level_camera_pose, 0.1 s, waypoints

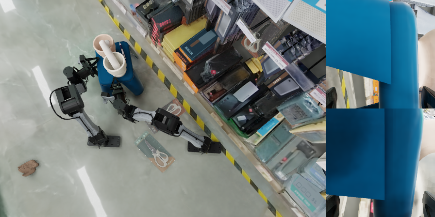R -304 1100 458, -25 0 97, 1 -100 0, 86. L -420 1107 592, 79 0 61, 1 -100 0, 86. Camera 1271, -3 97 26, 100 3 0
R424775364475500597501400500086 L395777398579500561501400500086

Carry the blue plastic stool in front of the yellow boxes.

L395776398578500562501400499087
